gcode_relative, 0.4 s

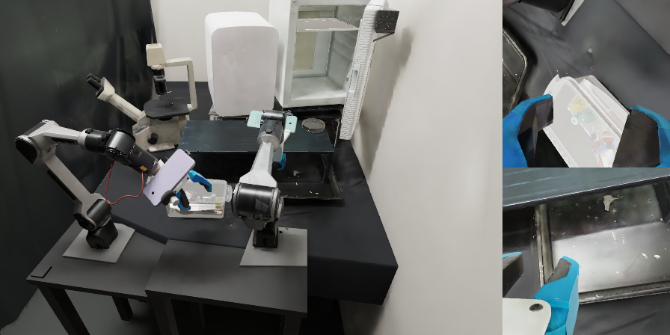R 200 -292 148, 57 -10 -82, -17 -99 0, 41. L 41 -56 128, 26 -51 -82, -52 64 -57, 63. Camera -714 -240 786, 81 2 -58, 3 -100 1

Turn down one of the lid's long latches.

T1 G91 G1 X0.0 Y0.0 Z0.0 A0.0 B0.0 C0.0 S41.7
T2 G91 G1 X-1.9 Y7.5 Z-29.7 A4.3 B-9.3 C-7.2 S60.3
